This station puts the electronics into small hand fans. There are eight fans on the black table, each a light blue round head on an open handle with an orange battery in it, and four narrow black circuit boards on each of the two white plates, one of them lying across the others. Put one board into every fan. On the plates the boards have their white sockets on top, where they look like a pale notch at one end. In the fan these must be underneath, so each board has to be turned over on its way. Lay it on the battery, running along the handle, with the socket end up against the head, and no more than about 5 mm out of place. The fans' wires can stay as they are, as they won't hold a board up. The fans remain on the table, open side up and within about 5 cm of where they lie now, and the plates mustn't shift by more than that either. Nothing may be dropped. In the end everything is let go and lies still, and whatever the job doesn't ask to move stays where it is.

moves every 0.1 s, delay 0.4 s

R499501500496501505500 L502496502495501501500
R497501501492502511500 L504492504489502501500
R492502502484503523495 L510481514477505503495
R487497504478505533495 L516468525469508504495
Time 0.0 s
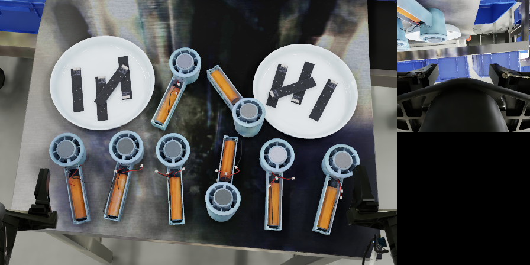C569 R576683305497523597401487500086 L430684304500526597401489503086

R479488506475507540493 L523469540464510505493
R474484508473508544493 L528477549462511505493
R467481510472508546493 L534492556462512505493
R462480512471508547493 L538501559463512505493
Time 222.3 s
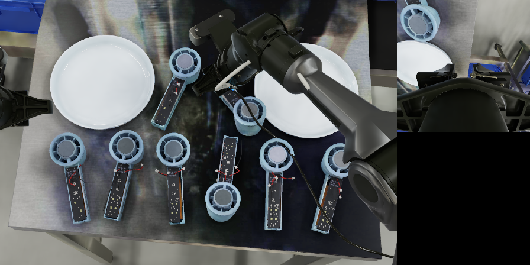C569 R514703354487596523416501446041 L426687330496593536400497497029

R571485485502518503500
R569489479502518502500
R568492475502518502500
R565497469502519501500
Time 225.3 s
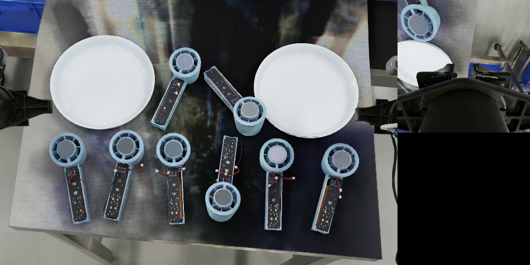C569 R583692329503595532400501507041 L426687330496593536400497497029

hold
hold
hold
hold
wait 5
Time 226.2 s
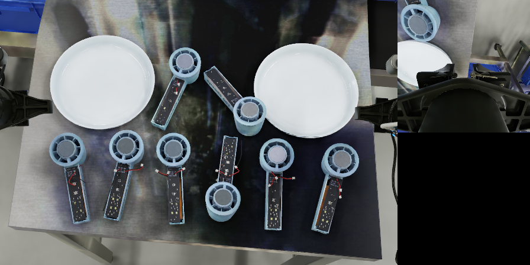C569 R583692330503594533400501507041 L426687330496593536400497497029

hold
hold
hold
hold
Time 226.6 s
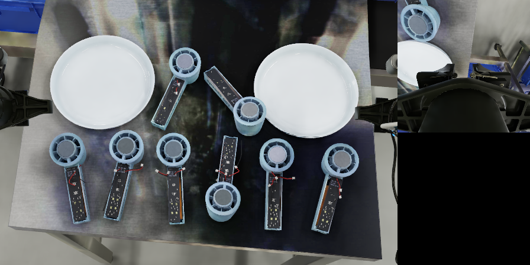C569 R583692330503594533400501507041 L426687330496593536400497497029

hold
hold
hold
hold
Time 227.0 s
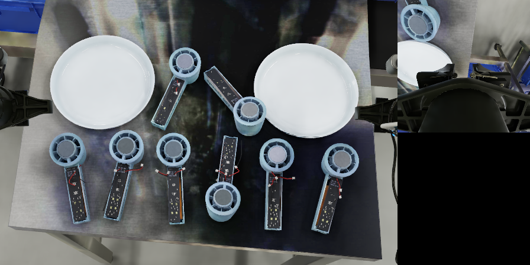C569 R583692330503594533400501507041 L426687330496593536400497497029

done
